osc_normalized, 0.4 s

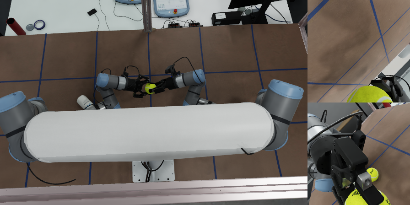R 402 -16 240, 1 89 -46, 70 -34 -62, 87. L 401 -13 237, -1 -88 -47, 71 -34 62, 68. Camera -172 -24 1587, 34 0 -94, -5 -100 -2

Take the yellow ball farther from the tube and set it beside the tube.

[-0.061, -0.271, 0.158, -0.226, -0.388, -0.233, -0.99, 0.083, 0.615, -0.074, 0.254, -0.013, 0.000, 0.35]
